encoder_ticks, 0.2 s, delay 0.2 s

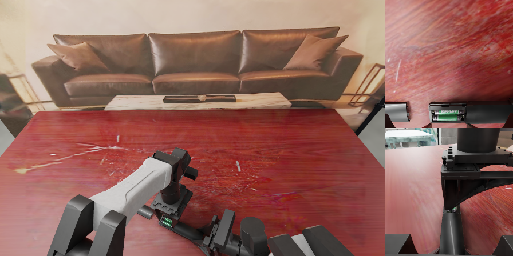R joints 14 114 26 66 -50 -18, 321 -21 9, 40 88 -25, 91 -41 0, 33. L joints -22 127 101 -62 1 3, 358 76 34, 1 -2 -100, -42 -91 2, 49. Camera 81 -7 703, 73 1 -69, 1 -100 0
2202,3349,2345,2800,1481,1848,33,1793,3494,3194,1339,2057,2078,49

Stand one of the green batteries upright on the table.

2204,3355,2340,2767,1490,1846,20,1797,3500,3177,1360,2043,2074,49
